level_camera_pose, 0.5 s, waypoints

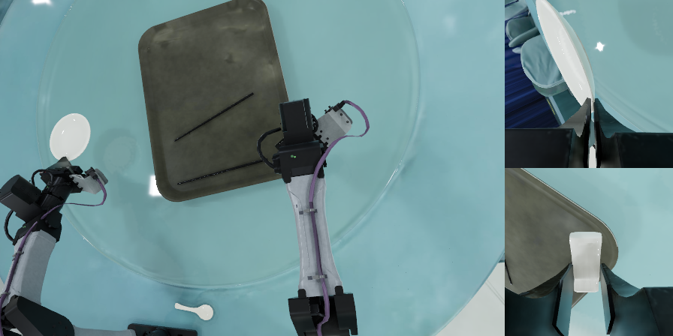R -76 808 192, -2 92 39, 61 32 -72, 28. L -700 804 192, -4 56 83, 4 83 -56, 3. Camera 909, -21 96 18, 98 21 0
R481702298498592539561532428028 L325701298496556583504583444003

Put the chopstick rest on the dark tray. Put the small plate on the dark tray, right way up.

R452709314501585552539547421000 L357704315525554581486584448000
